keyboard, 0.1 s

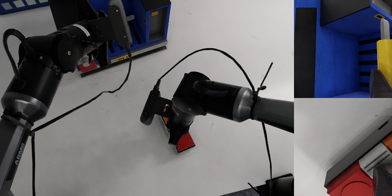R 80 610 167, -1 100 0, 33 0 94, 20. L -88 435 353, 26 61 75, 25 71 -66, 16. Camera 683, 0 93 37, 100 0 0

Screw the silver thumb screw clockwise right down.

R> e12 x12 L> x16
